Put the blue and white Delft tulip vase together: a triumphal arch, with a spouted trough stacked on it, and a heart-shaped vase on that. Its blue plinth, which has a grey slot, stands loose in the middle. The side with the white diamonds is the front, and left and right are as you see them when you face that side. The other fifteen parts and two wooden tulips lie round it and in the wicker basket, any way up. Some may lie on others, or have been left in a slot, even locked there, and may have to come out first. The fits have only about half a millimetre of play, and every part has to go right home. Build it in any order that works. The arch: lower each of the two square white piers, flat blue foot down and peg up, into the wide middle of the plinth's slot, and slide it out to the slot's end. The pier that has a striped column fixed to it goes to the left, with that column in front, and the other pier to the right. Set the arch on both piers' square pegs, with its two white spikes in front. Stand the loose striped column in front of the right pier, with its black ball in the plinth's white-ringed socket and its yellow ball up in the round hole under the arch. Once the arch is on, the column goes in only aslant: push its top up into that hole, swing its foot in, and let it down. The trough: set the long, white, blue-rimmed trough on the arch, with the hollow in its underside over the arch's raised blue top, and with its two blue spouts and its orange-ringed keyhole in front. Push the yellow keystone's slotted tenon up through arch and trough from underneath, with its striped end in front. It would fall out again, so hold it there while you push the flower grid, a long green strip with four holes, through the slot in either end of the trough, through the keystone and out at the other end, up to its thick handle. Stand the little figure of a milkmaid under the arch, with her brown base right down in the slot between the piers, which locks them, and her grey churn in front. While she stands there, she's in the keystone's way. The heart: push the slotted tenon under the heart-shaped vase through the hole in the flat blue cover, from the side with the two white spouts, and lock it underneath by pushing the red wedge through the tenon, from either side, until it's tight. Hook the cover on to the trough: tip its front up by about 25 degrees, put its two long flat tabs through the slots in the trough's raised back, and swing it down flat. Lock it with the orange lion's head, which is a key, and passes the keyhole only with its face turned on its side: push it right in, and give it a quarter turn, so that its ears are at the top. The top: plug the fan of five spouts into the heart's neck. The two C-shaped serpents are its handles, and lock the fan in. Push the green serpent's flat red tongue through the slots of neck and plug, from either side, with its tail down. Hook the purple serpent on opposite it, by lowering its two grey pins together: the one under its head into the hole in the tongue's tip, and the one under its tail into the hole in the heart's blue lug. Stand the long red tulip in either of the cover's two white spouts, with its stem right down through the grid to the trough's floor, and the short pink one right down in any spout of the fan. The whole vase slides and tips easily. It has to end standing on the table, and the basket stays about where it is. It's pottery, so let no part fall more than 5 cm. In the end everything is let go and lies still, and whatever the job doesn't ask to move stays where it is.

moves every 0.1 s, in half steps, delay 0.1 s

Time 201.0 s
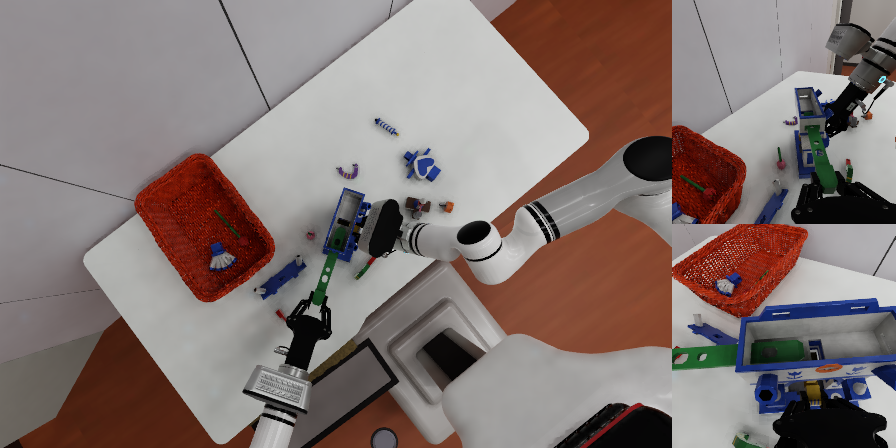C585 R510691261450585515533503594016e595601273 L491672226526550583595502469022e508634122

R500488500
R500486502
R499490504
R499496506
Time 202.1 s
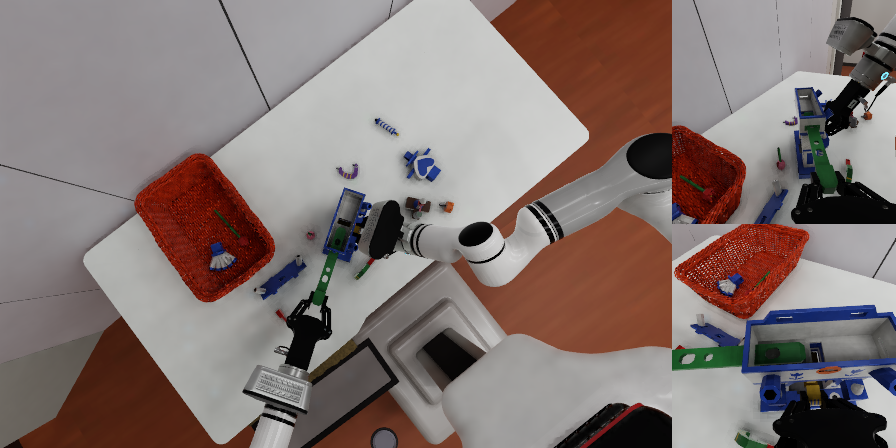C585 R511689261451586515532502595016e595600273 L491671226526550583595502469022e508634122

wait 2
R500494500502498498490
R500486500
R500490500
hold
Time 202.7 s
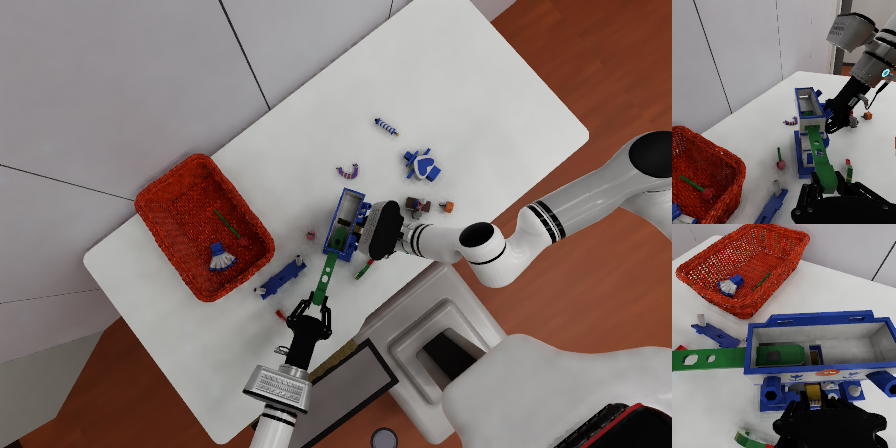C585 R511687261451586516531500595016e594599273 L491671226526550583595502469021e508634122

hold
hold
R500492500
R500486500
R500482502
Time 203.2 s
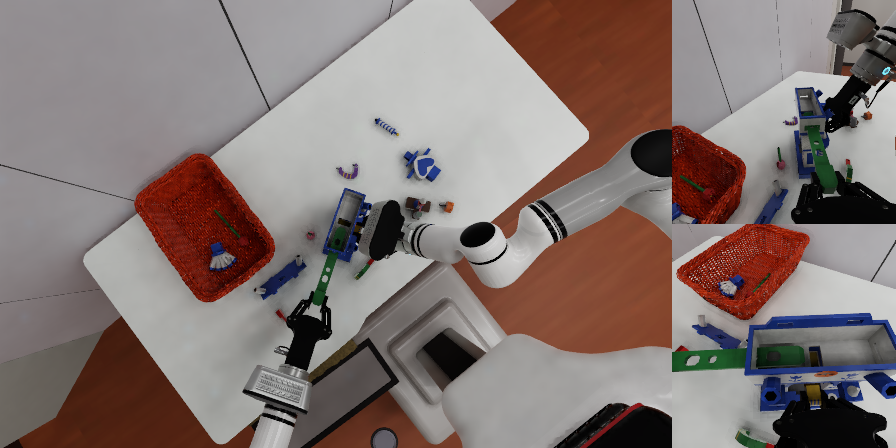C585 R511686261451586516531500595016e594598274 L491671226526550583595502469021e508634122

R500484502
R500490502
hold
hold
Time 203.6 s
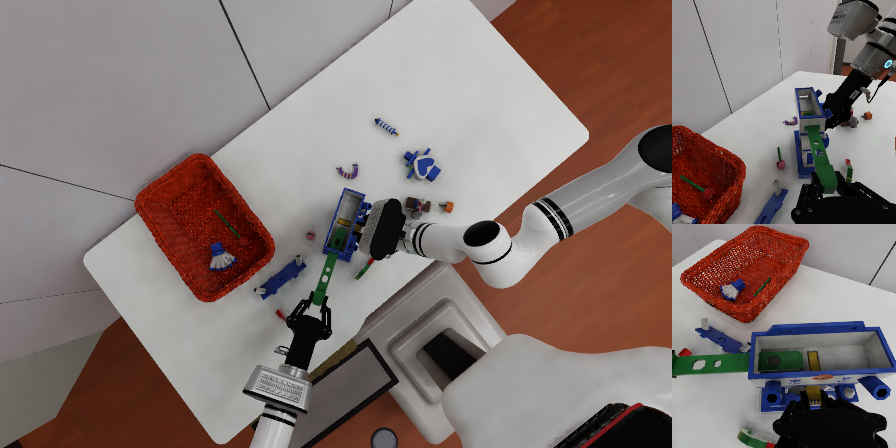C585 R511684261451586516531500595016e594596274 L491671226526550583595502469021e508634122

hold
R500494500
R500488500
R498486500500502502490
R498486500
